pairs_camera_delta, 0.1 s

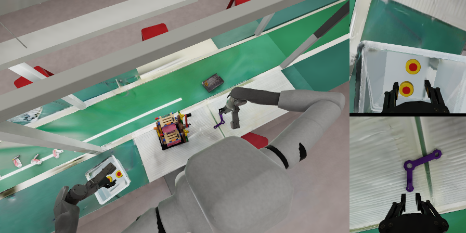R 320 -24 1008, -1 29 96, -98 18 -6, 21. L -362 343 862, 17 8 98, 76 63 -18, 57. Camera 1014, 0 -29 -96

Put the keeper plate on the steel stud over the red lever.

R: position x=+0 y=+8 z=+14 rotation rx=-0.2 ry=+0.1 rz=+0.2 grip=-1 | L: position x=+0 y=+0 z=+0 rotation rx=+0.0 ry=+0.0 rz=-0.1 grip=+1
